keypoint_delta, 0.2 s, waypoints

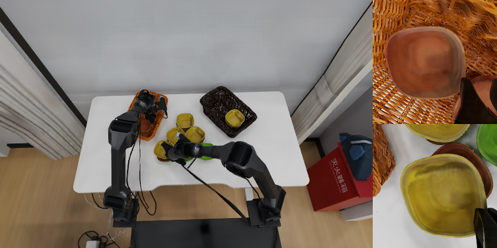R -86 1048 427, -29 92 25, 71 38 -59, 3. L -204 1065 669, -9 98 20, 27 21 -94, 24. Camera 1152, -1 87 50, 100 1 0

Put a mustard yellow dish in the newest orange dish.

R500500501503501498496498503 L497496503505500503502496511
